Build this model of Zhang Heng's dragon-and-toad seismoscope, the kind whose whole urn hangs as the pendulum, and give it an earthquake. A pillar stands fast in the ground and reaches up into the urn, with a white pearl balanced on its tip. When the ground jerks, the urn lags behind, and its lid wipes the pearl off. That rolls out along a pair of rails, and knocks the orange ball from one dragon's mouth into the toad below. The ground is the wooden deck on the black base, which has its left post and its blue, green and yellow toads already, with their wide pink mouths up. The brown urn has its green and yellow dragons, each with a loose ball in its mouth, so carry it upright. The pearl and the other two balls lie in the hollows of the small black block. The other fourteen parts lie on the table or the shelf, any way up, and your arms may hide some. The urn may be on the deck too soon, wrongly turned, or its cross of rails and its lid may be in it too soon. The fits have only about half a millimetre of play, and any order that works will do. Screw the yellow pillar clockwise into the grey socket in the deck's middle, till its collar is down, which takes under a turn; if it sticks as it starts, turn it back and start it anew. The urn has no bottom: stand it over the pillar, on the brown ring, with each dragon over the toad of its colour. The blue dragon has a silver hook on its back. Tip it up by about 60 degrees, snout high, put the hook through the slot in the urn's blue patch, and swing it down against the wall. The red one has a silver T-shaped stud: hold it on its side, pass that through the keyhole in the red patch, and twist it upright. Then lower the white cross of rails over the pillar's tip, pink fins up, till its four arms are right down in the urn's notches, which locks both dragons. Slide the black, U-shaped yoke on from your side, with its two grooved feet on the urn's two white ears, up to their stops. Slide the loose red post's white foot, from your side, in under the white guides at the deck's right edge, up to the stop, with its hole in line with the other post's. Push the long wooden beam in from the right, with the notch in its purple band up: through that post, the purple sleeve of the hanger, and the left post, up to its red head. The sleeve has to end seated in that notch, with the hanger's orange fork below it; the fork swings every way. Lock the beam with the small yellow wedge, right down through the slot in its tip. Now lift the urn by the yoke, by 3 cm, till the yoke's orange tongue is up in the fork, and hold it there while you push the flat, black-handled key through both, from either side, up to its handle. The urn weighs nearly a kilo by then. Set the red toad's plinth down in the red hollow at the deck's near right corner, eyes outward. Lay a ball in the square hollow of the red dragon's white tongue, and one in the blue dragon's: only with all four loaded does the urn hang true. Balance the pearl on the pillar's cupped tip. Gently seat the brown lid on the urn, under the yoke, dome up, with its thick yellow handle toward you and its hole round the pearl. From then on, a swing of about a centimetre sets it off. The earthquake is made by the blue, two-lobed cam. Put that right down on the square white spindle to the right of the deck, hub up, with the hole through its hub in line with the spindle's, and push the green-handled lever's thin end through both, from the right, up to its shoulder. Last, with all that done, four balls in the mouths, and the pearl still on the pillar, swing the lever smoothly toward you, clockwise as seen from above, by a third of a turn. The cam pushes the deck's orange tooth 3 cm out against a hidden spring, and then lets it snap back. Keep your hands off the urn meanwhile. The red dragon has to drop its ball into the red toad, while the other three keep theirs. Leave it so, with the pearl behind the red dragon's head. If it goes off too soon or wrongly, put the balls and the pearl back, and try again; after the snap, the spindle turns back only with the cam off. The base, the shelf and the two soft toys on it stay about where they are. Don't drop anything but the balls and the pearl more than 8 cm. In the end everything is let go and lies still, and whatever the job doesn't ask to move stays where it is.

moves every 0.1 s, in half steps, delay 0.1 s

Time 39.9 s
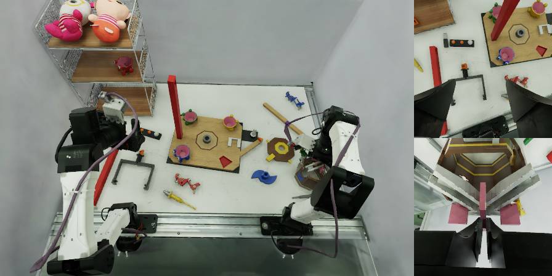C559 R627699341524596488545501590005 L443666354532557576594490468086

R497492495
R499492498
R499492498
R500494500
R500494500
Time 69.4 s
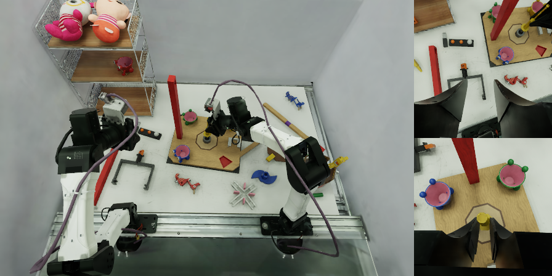C559 R507707388421551534540500592016 L443666353532557576594490468045

R499514498500500500490
R501514498
R501514498
R501512498
R501512498498502501490
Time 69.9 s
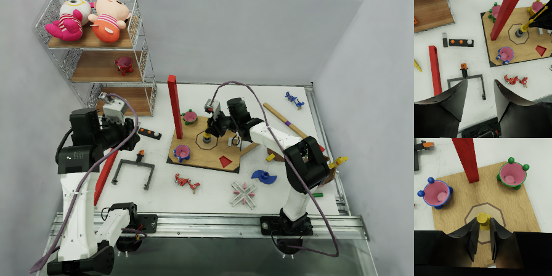C559 R507709388421550534540499592016 L443666353532557576594490468045

R501510498
R501510498
R501508498
R501508498
R501506498
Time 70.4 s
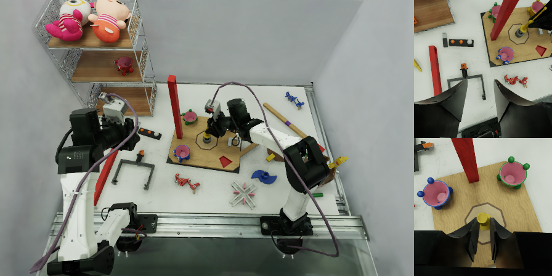C559 R507709388421550535540501592016 L443666353532557576594490468045

R500504500
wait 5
R498502499
R498504499
R498510501
R498512501
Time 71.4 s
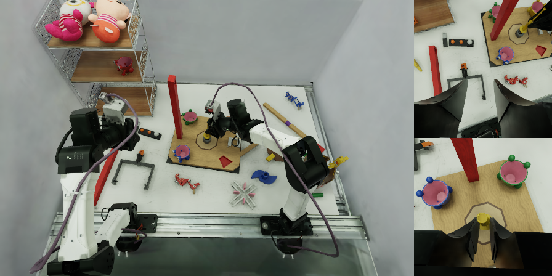C559 R507710388421550535540501591016 L443666353532557576594490468045

R499516502502506501490
R499516504502512501490
R500514506501524498490
R502518507501534496490
R507520510500550494490
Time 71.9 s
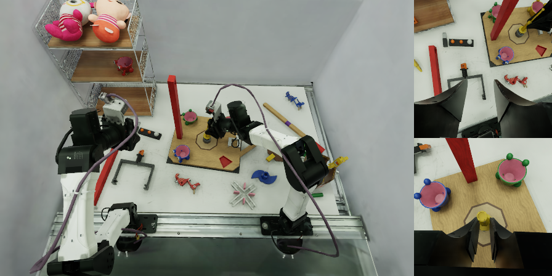C559 R507712389422549539546504588016 L443666353532557575594490468045

R510522509500560492490
R512522510500570492490
R515522506498574493490
R519512507497578495490
R522510504497578497490
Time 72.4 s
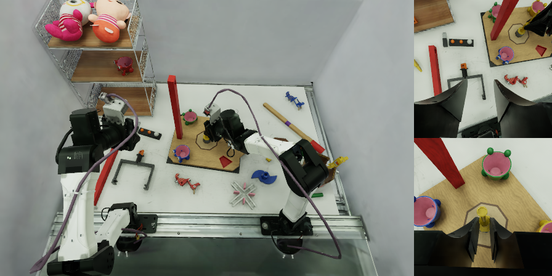C559 R506714389441550563574502568016 L443666353532557576594490468045

R522512502497578497490
R523514498495580496490
R524514496495578496490
R523516494493578494490
R524518490491578493490
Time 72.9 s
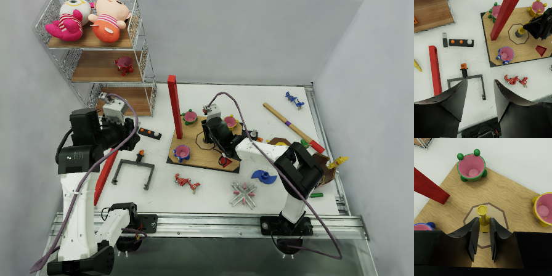C559 R508714390472550582595503531016 L443666353532557576594490468045

R522520488491576493490
R525520484491576493490
R524520480491576493490
R522518481493572494490
R518516480495568495490
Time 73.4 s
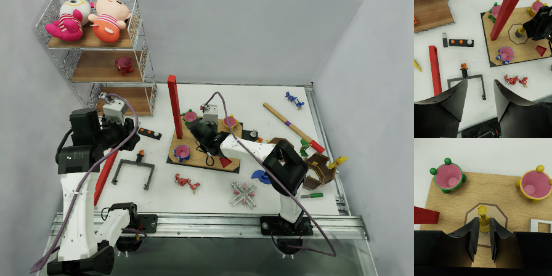C559 R508714390509552585599501489016 L443666353532557576594490468045

R514514481499556496490
R511512482501548498490
R506510485502534501490
R501508488502524501490
R499508487502516501490
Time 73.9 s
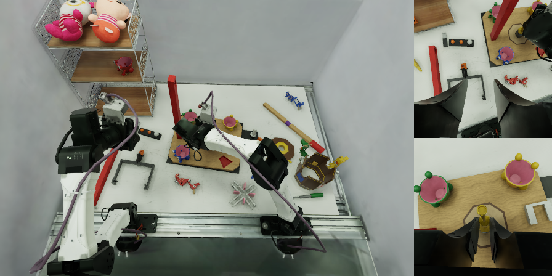C559 R509714390531551580593500463016 L443666353532557576594490468045

R499508489500510500490
R499508489501506498490
R497508489
R496508491
R496508491
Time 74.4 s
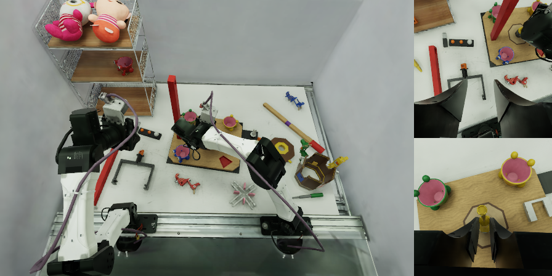C559 R509714390534551579592501460016 L443666353532557576594490468045

R496508491
R496508491
R498508493
R498508493
R498508493
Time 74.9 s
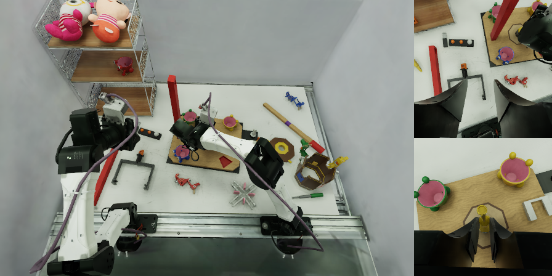C559 R509714389536549579591501458016 L443666353532557576594490468045

R498508493
R498508493
R498508493
R498508493
R499506496
R499506496
R499506496
R499506496
R499506496
R499506496
R499504496
R499504496
R499504496
R499504496
R501504496
R501502498
R500500500500500500490
R500500500500500500530
R500500500500500500530
R502498501500502500528
R515476515511506499500
R522456525516510500500
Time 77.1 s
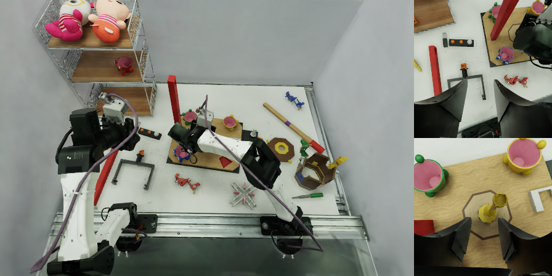C559 R506720385533556576593497462045 L443666353532557576594490468045

R518454526518508501500
R516456523518508501500
R514458523516508500500
R511460520514506502500
R506466514512504503500
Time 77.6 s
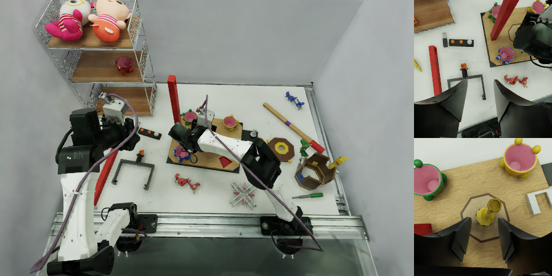C559 R508718387535552578592497460045 L443666353532557576594490468045

R500474506507502504500
R495482495
R495492482500502500500
R490490462497500497500
R487482444493500494500
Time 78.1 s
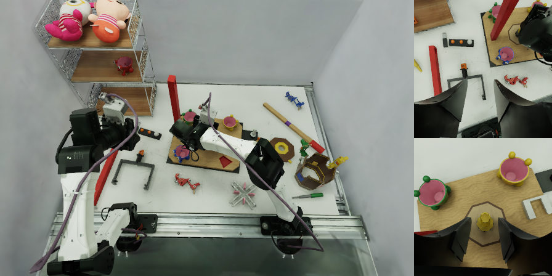C559 R509712388536549579590502457045 L443666353532557576594490468045

R493472427477490485500
R501464415462480479500
R531462413438466468500
R555464414415454462500
R565476417397438459500
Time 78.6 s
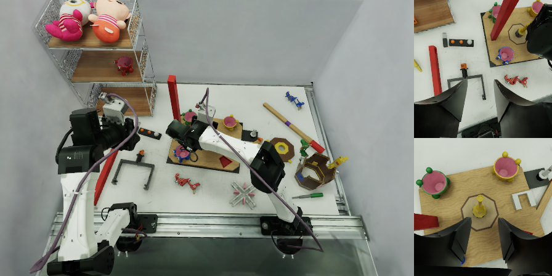C559 R510702378533557575594488467045 L443666353532557576594490468045

R570488422387426460500
R563512432385412466500
R548528434385400474500
R528536439391388490500
R513532446397380504500
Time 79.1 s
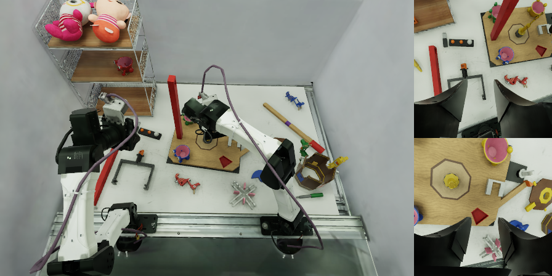C559 R523697373521586546592467519045 L443666353532557576594490468045

R500528456408374518500
R491522464417370531500
R480520474431368545500
R473522478439366554500
R465522486455368564500
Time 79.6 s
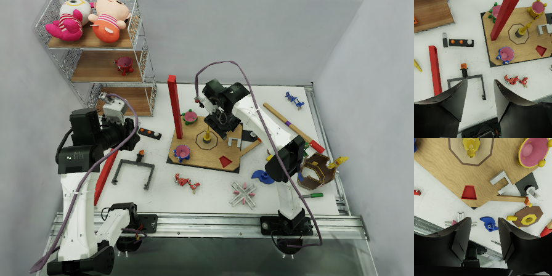C559 R527694374489598515560495580045 L443666353532557576594490468045

R454512493466370576500
R446500501484376587500
R439488510496382596500
R436482519507396600500
R434478527517406602500
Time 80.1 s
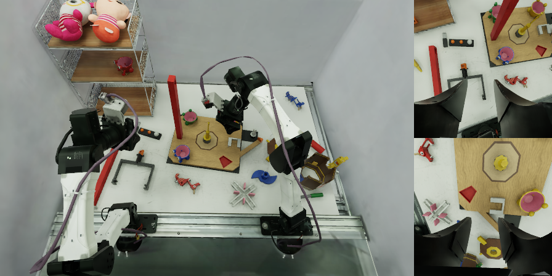C559 R527690380451587493497507600045 L443666353532557576594490468045

R431506532512426591500
R430534534507442579500
R419584529489462559500
R412622523477474543500
R410630510472484534500
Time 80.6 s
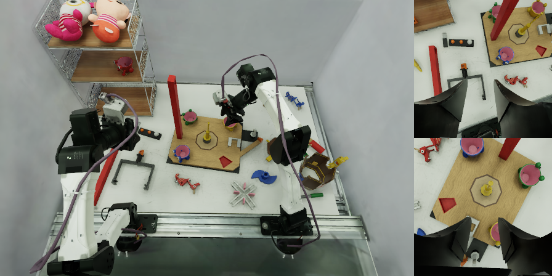C559 R521696390430569482468491594045 L443666353532557576594490468045

R412626494472488527500
R422592474475490524500
R425556464477492523500
R438530468479494523500
R452518472479496521500
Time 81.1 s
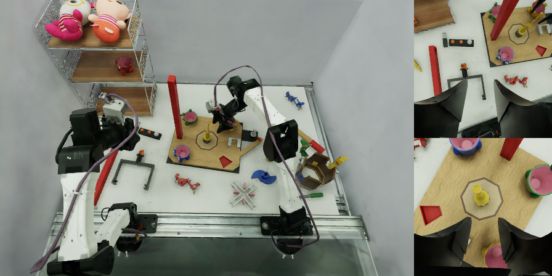C559 R515712391429566477465495593045 L443666353532557576594490468045

R460512472479496521500
R463512469478496521500
R464512467476496520500
R464510467476494520500
R467508470478496519500
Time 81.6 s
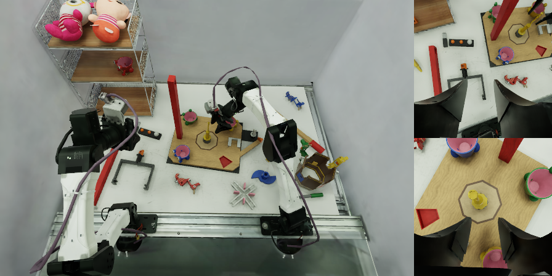C559 R513712391427564476465495594045 L443666353532557576594490468045

R470508473481496515500
R479504478484496512500
R485498485489498509500
R492494492493500509500
R496490499
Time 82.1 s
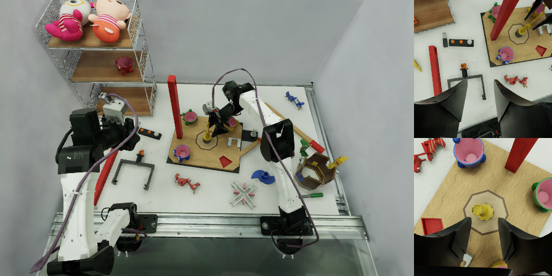C559 R510715388425558470463501593045 L443666353532557576594490468045

R499490502
R501492502
R503494503
R503494503
R503494503
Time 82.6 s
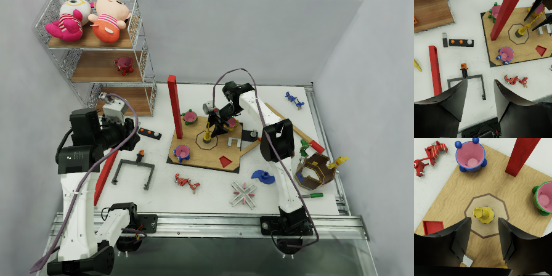C559 R509714387424556469463502593045 L443666353532557576594490468045

R503492505
R503492505
R501490504
R501492504
R501492502
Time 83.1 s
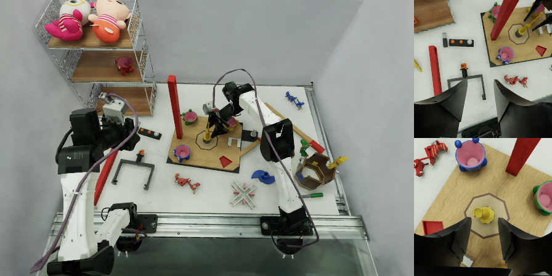C559 R509715387423556469463502593045 L443666353532557576594490468045

R501492502
R502492501
R502494501
hold
hold
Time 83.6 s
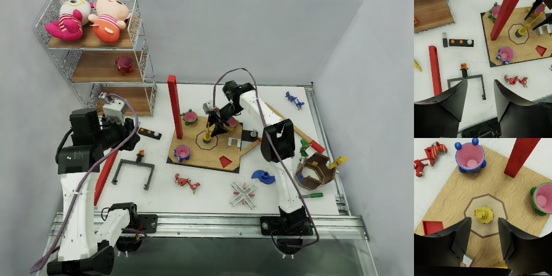C559 R509713388423556470463500593045 L443666353532557576594490468045

R502506501
R502504501
R499506502
R498506501
R491510502
R487514503
R482518499
R477524493
R478526490
R480518490
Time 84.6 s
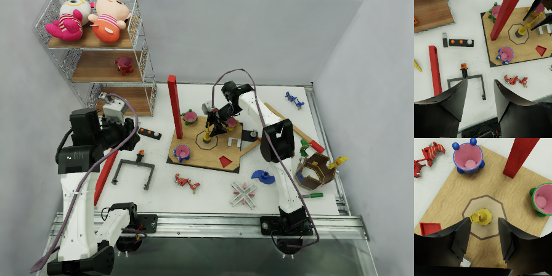C559 R507716387423556469464501593045 L443666353532557576594490468045

R486506498
R491500502
R494496500
R496498499
R497498497
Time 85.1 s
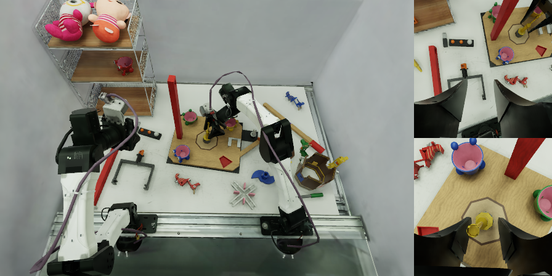C559 R506717387423556470464501593045 L443666353532557576594490468045

R497498497
R497498497
hold
hold
hold
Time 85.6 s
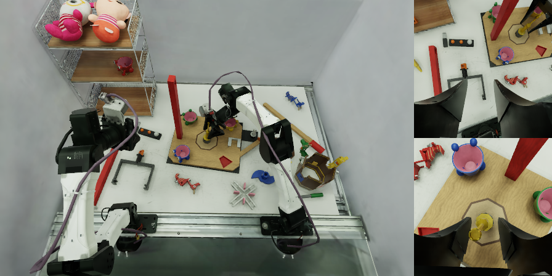C559 R506716386423557470464500593045 L443666353532557576594490468045

hold
R500500500500500500460
R500500500500500500460
R500500500500500500466
R500500500500500500485
R500500500500500500484
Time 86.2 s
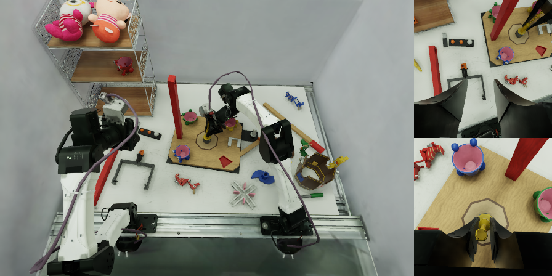C559 R506716386423557470464500593016 L443666353532557576594490468045

R499500502500500500484
R500500500
hold
R499500504
R498500506502502501490
R494500513504510501490
R493500519504516501490
R490500526506532500490
R489500532506542500490
R491500533506558500490
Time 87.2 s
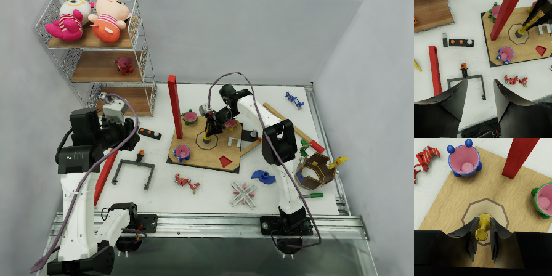C559 R506716387421557478474500597016 L443666353532557576594490468045

R493500533504568499490
R495500532502578501490
R497500532499584502490
R499500533497588503490
R501500532495590505490
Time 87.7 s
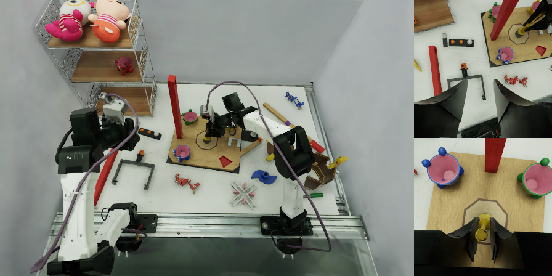C559 R505716387420558512513497599016 L443666353532557576594490468045

R506502531495590505490
R509504527495590505490
R511504526495590505490
R514506525496592505490
R515508521496592505490
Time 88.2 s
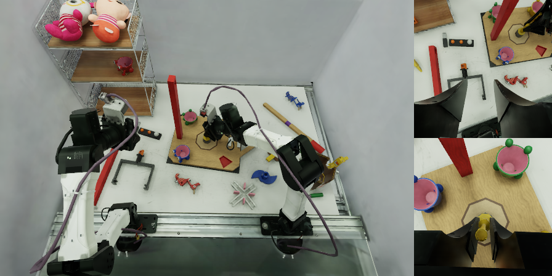C559 R506717389434559548558499581016 L443666353532557576594490468045

R517508519497592503490
R520510516497590503490
R521510512497590503490
R523512508497590503490
R523514507498590501490
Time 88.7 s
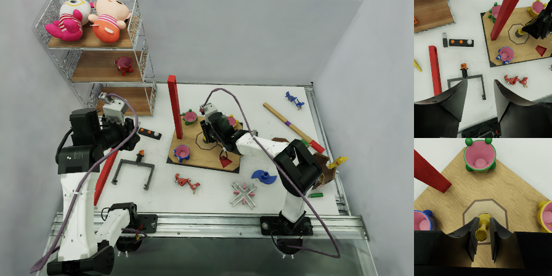C559 R507716389464558573590501544016 L443666353532557576594490468045

R524518505496590499490
R524526503495588496490
R525530499493588494490
R526530495495588495490
R525528492496586493490
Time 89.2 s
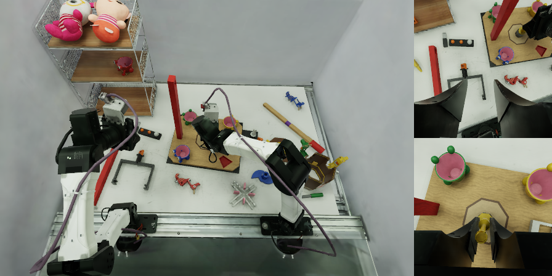C559 R508715390501560580600502497016 L443666353532557576594490468045

R526526489498586493490
R522522489500578492490
R519518491504570493490
R514516494506556493490
R509514496507544496490
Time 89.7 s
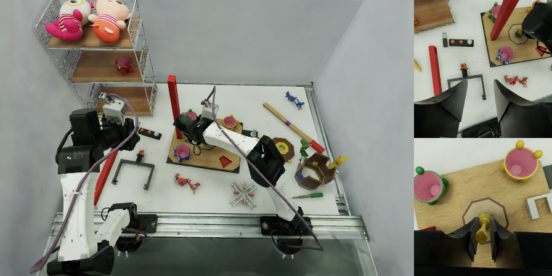C559 R509716390535561571590500456016 L443666353532557576594490468045

R505514497507530496490
R502514501507518496490
R500514500508510494490
R499514502507504491490
R498512501505502491526
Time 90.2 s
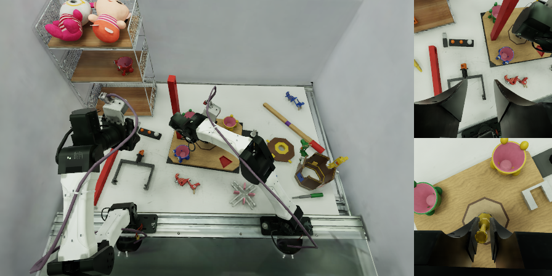C559 R510716389542561567583503445016 L443666353532557576594490468045

R498512501505500489526
R492510500505496489524
R493510502503494488500
R492506506503484490500
R489498511504476495500
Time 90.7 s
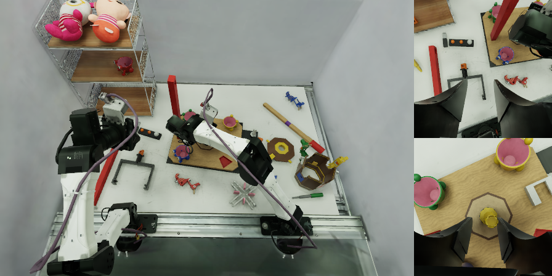C559 R506716388540560569585503447041 L443666353532557576594490468045

R486494513505456497500
R482476514508440502500
R477456516508422508500
R469444522511412513500
R468452526511402513500
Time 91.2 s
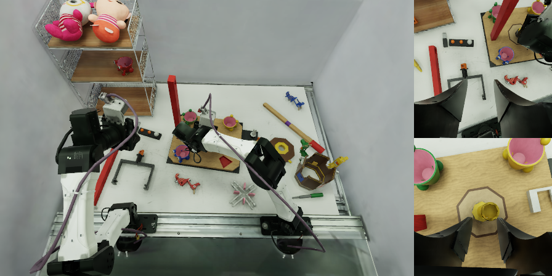C559 R507720384519562576597497478041 L443666353532557576594490468045

R475464528512396510500
R479472529512392508500
R476470525514388508500
R470464519516384511500
R468460512515382513500
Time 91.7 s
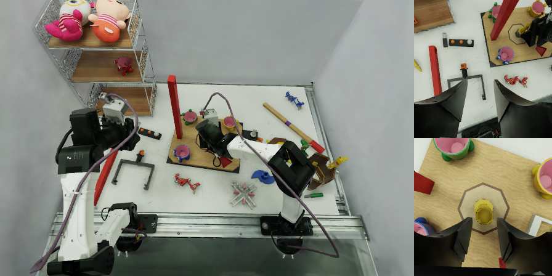C559 R509721384475565572594499534041 L443666353532557576594490468045

R473462507515382513500
R477464502515382513500
R483470493514382510500
R485474487511382511500
R487476486509382511500
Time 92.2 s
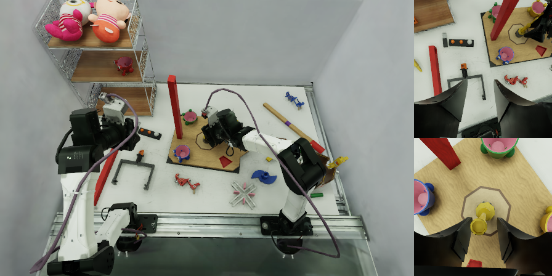C559 R510719385437564544558501581041 L443666353532557576594490468045

R489486487506382510500
R498498479500386508500
R502504471495390509500
R504500470494400513500
R506494471494408515500
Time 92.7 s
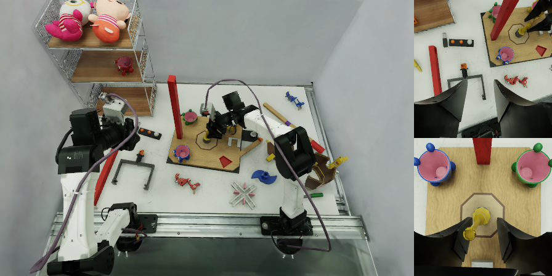C559 R508717389423564502501499600041 L443666353532557576594490468045

R507492469491424516500
R508490471491438516500
R508492471489458516500
R508492477491472516500
R507492481489484516500
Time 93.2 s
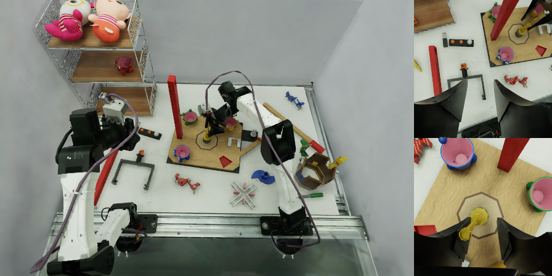C559 R507716389427563475467498594041 L443666353532557576594490468045

R507492490491490516500
R504492495491496516500
R503494497492498514500
R502494501492500514500
R502494501492500514500
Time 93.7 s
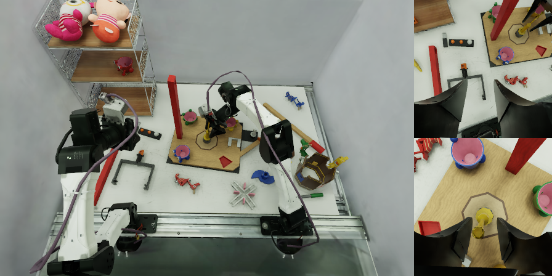C559 R508716387427563472463499593041 L443666353532557576594490468045

R501494502492500514500
R498494501495500511500
R494494498497500510500
R491492495
R493494496
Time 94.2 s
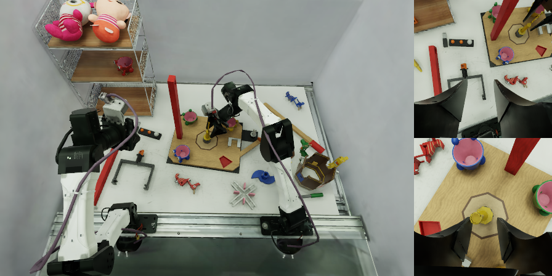C559 R508715388424557470463500593041 L443666353532557576594490468045

R497498497
hold
hold
R498496499
R499492502
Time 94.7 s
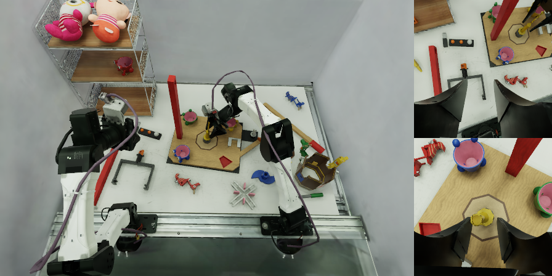C559 R508716387423556469463501593041 L443666353532557576594490468045

R501492502
R502492501
R502492501
R498492499
R496494499
R490496497
R487500496
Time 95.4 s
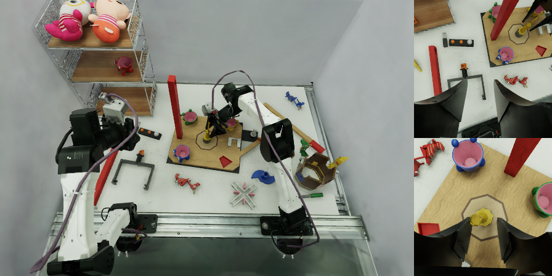C559 R508716388423556470464499593041 L443666353532557576594490468045

R486502492499500498500
R484502489
R488502490
R491500493
R495498496
